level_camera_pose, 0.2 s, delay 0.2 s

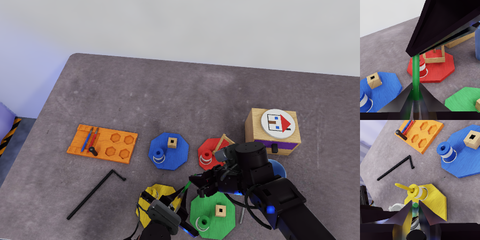R 31 609 179, -79 57 24, 61 63 49, 8. L 4 644 155, 49 30 82, 81 18 -56, 7. Camera 782, -1 86 51, 100 1 0
R508652295421557524561563549008 L501661289549530582581518444007

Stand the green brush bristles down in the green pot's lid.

R508652295421557524561563549000 L501661289549530582582518445022
